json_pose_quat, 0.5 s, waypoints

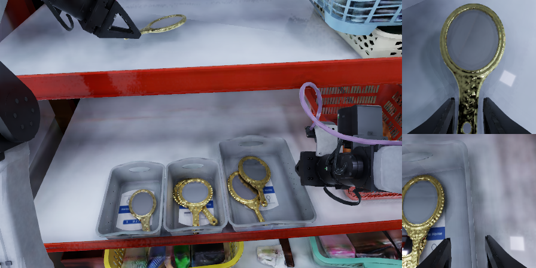R 329 -216 96, 64 16 -75, 9 -99 -13, 29. L 433 152 370, 37 -66 -65, -86 -51 3, 24. Camera -81 -11 566, 74 5 -67, 5 -100 -3
{"right": {"position": [0.329, -0.216, 0.096], "rotation": [0.077, -0.935, -0.021, -0.345], "gripper": 0.029}, "left": {"position": [0.433, 0.152, 0.370], "rotation": [0.219, 0.791, -0.446, 0.357], "gripper": 0.024}}

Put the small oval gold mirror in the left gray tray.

{"right": {"rotation": [0.079, -0.936, -0.022, -0.342], "gripper": 0.030}, "left": {"position": [0.425, 0.150, 0.394], "rotation": [0.211, 0.776, -0.453, 0.385], "gripper": 0.000}}
